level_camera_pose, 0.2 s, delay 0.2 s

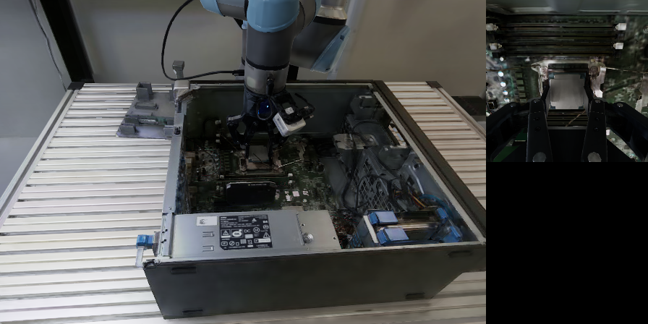R 51 449 490, 0 100 0, 100 0 8, 44. Camera 507, 3 70 71, 100 -4 0
R513612372500600500600500508044

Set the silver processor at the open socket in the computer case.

R513616373500600500600500508004
